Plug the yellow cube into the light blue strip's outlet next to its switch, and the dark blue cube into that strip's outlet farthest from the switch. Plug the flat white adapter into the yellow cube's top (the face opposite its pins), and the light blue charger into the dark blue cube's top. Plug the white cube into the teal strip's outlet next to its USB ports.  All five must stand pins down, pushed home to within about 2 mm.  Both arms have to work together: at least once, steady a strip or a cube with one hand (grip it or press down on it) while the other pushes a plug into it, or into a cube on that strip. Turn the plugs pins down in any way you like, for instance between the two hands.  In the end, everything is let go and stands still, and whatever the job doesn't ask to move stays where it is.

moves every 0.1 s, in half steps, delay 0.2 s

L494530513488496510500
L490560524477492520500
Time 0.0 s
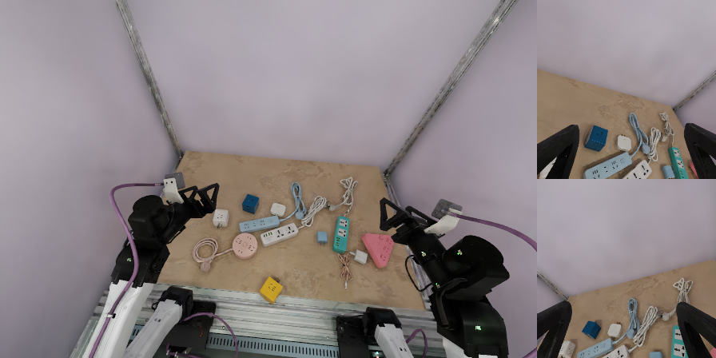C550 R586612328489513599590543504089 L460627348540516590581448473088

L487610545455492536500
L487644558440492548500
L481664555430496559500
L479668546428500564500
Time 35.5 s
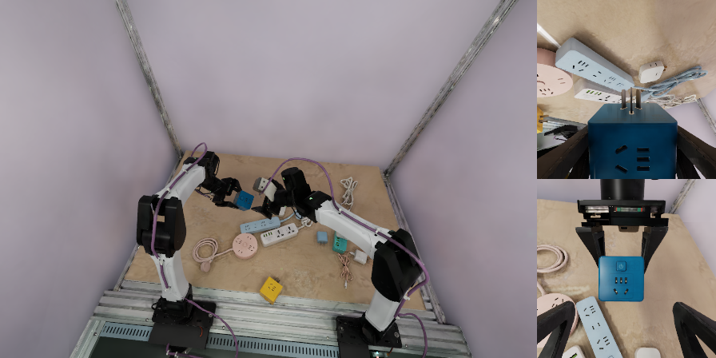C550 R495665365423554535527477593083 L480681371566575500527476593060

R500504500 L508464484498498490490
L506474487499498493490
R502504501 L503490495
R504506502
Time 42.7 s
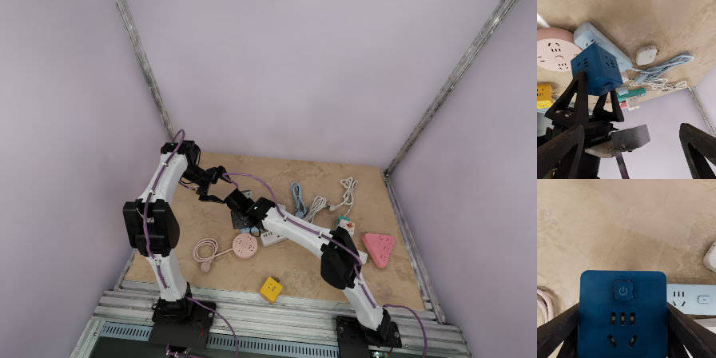C550 R485691358481587547596506527060 L469664369569572500525476594080

R514512498504502488490
R514510498504502488490
R514508498504502488490
R513508497504502488490
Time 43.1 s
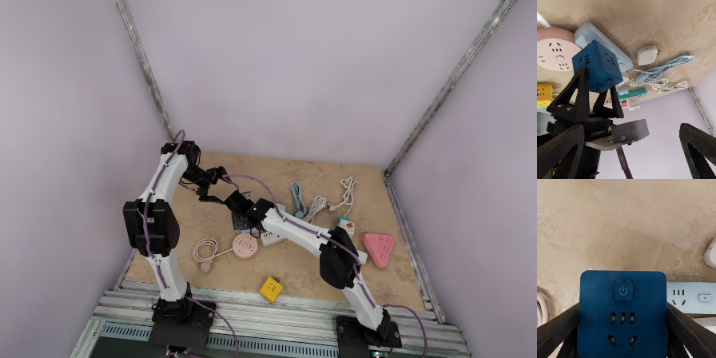C550 R485693358483587546596505526060 L469664369569572500525477594080

R511508496500500491490
R509510496499500493490
R506508496
R504504497
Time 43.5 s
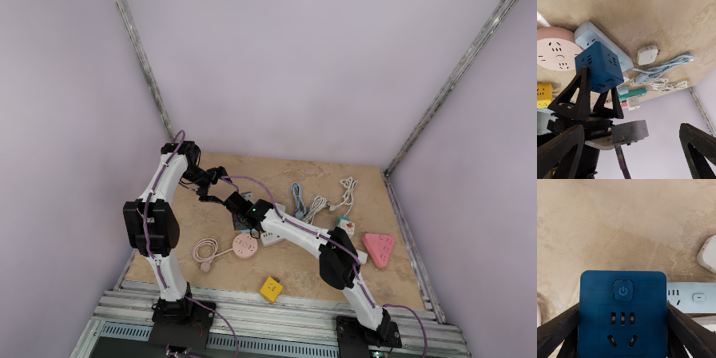C550 R486693358486586548597502525060 L469664369570572500525477594080

hold
hold
hold
hold
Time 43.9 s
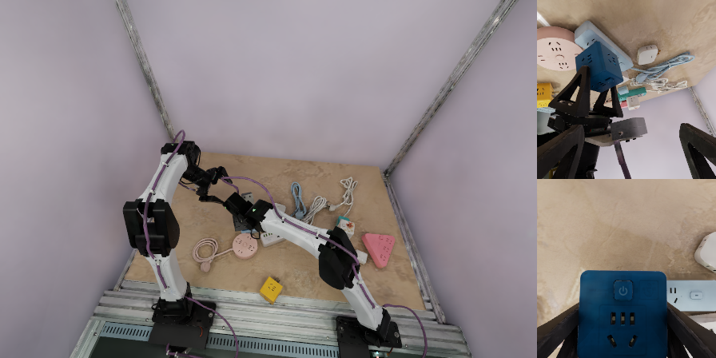C550 R487694358487587548597500525060 L470664369570572500525477594080

R495508497
R493516496498498499490
R493516496
R495512497
R496504500
R496498503
R496498503
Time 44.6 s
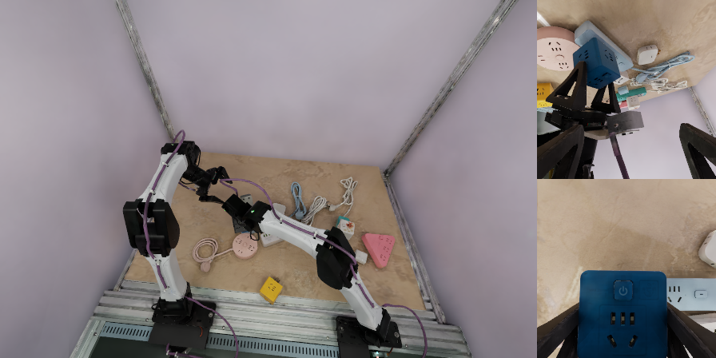C550 R487696357488587547597499526060 L470664369570572500525477594080

R496498503
R496498503
R497498501
R497498501
R497498501
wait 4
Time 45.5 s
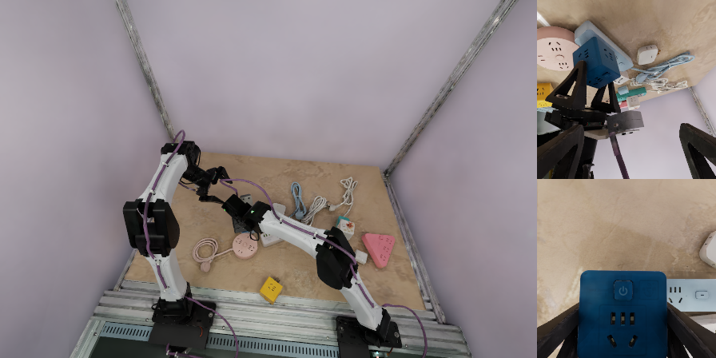C550 R486696357488587547597499526060 L470664369570572500525477594080

hold
R501496503
R502496505501500503490
R502496505
R502496505
R502492505
R500488504
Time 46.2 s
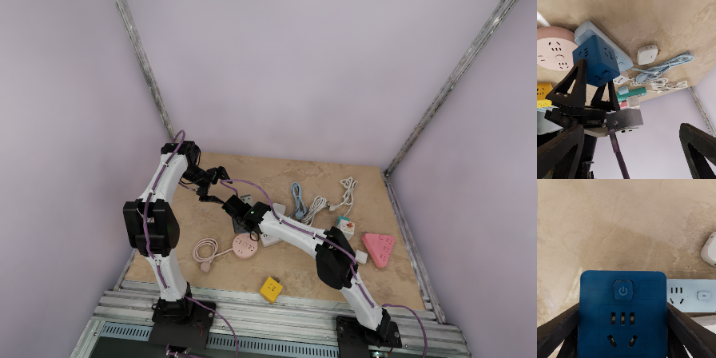C550 R486697357488587547597499526060 L470664369570572500525477594080

R501490503
R501490503
R502490501
R500490500
R500490500
R502490501
R500490500
R500490500
R500492500
R500492500
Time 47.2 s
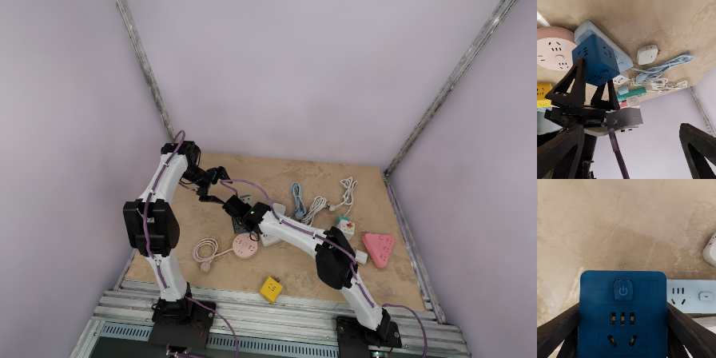C550 R486697357487587547597500526060 L470664369570572500525477594080

R500492500
R500494500
hold
hold
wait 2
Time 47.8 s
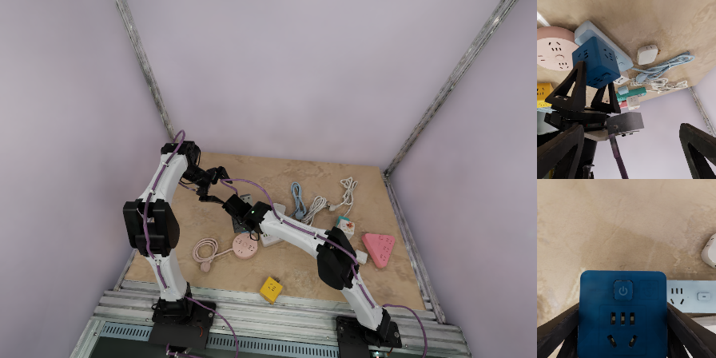C550 R486696357486587548597501526060 L470664369570572500525477594080

R502506501
R502512501498500499490
R502516501497500496490
R500518500
R500516500
R500516500
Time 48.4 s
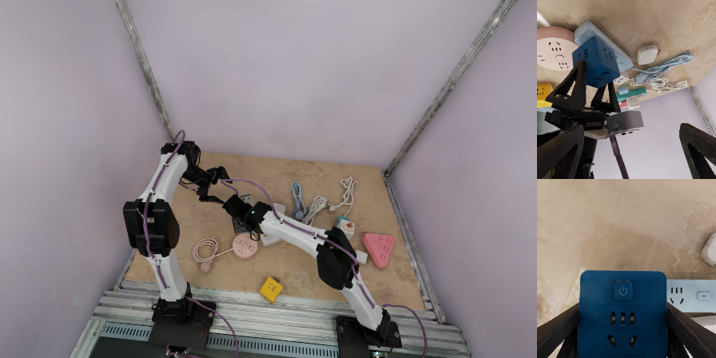C550 R486696357487587547597500526060 L470664369570572500525477594080

R500516500
R500516500
R500524500
R501532498
R501540498
R503546499500500500490
R501544498
R503542499
R501532498
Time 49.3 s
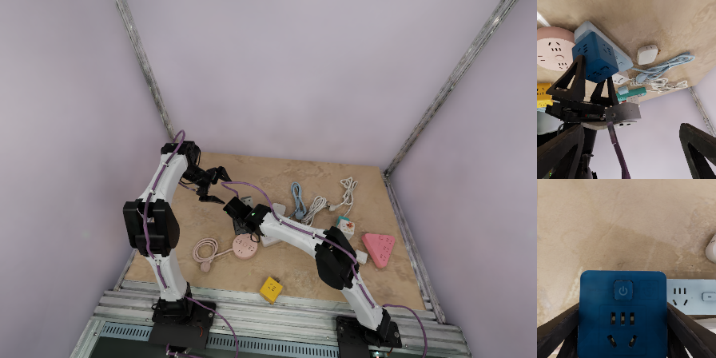C550 R487700357487587547597500526060 L470664369570572500525477594080

R501532498
R501530498
R504532497
R504532496
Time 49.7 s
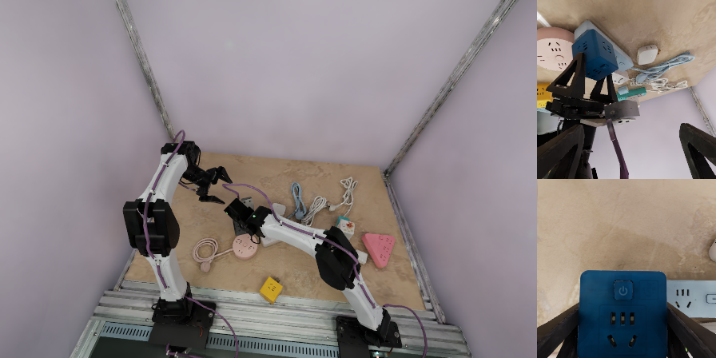C550 R486700357485586549597502526060 L470664369570572500525477594080

R504532497
R504530496
R505530494496500496490
R505530494496500496490
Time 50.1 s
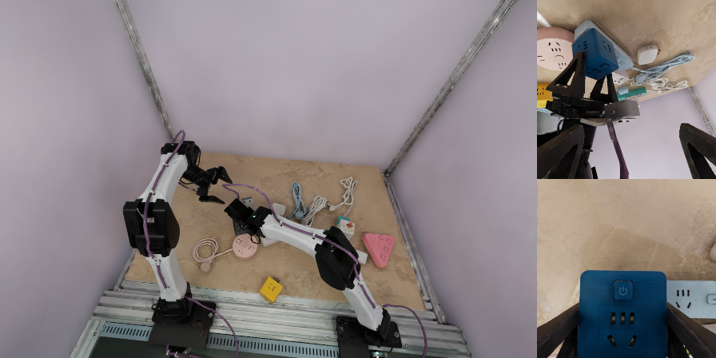C550 R486701358485586549597502526060 L470664369570572500525477594080

R505528494496500496490
R505524494496500496490
R505522494494500495490
R505522494494500495490
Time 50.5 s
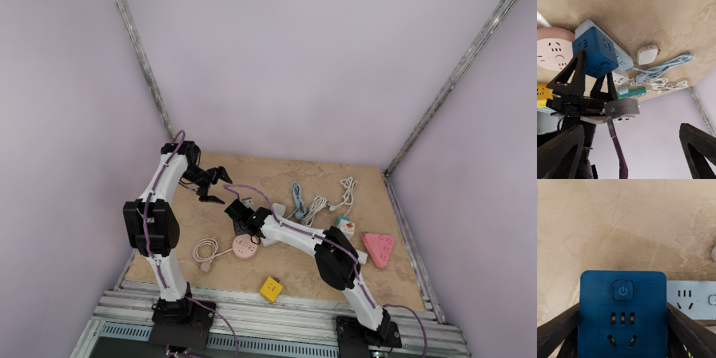C550 R486701358485585550597502526060 L470664369570572500525477594080

R505520494496500496490
R505520494496500496490
R505520494496500496490
R505520494496500496490
R505520494496500496490
R505520494496500496490
R505520494496500496490
R505520494496500496490
R504524496494500495490
R502530496494500495490
R502530496494500495490
R502528496496500496490
R502528496496500496490
R502528496496500496490
R502528496496500496490
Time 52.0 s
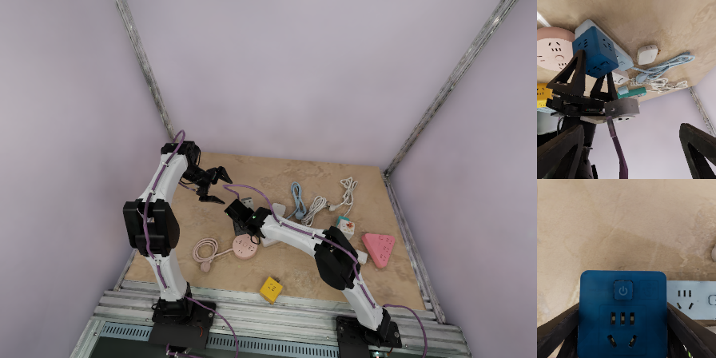C550 R486701358485586550597502526060 L470664369570572500525477594080

R502530496496500496490
R502528496496500496490
R502528496496500496490
R502528496496500496490
R502528496496500496490
R502528496496500496490
R502528496496500496490
R502528496496500496490
R501514498496500498526
R501500498500500500526
R501502498500500500524
R497478501
R498440499506502505500
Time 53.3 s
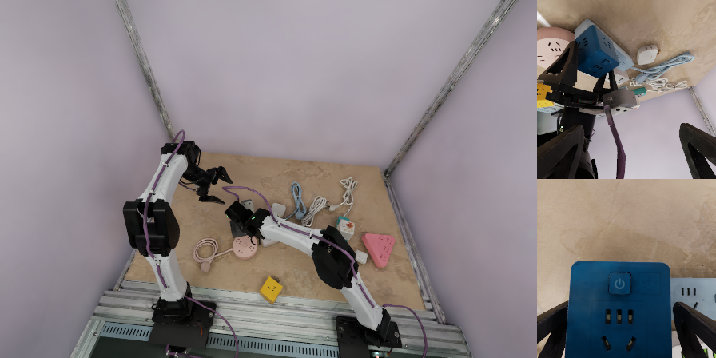C550 R487706357487587547596500526084 L470664369570572500525476594080

R504424491504502504500
R509402469504484497500
R509378451502464492500
R512368432498430486500
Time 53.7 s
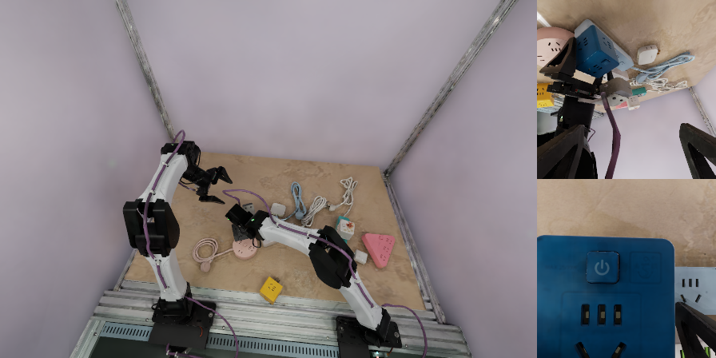C550 R489710355491589544596497526084 L470664369570572500525476594080

R516366414494402477500
R524380407490380475500
R534398405487368473500
R542414398485358477500
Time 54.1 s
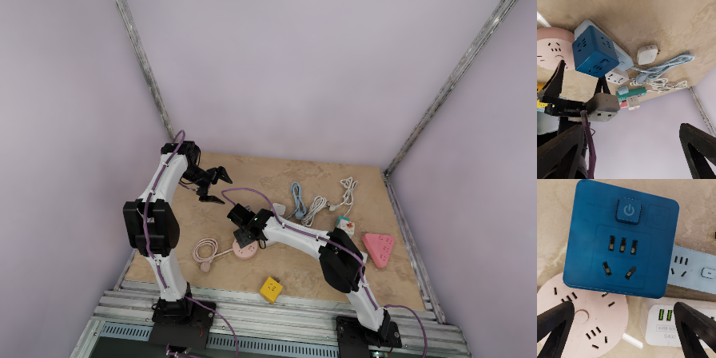C550 R493702346490593535584490553084 L470664369570572500525476594080

R547416396482354482500
R550412395484352492500
R550404395484350501500
R555402391483350512500
